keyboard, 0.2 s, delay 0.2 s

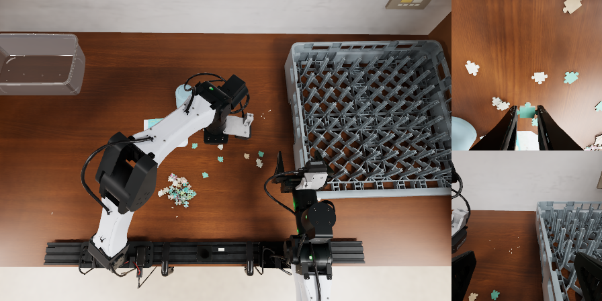R 195 709 214, -5 9 99, 100 2 5, 94. L -16 816 309, 2 100 4, -1 4 -100, 20. Camera 885, 1 95 30, 100 -1 0

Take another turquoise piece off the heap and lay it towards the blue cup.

L> d4 f7 w7 q2 x3
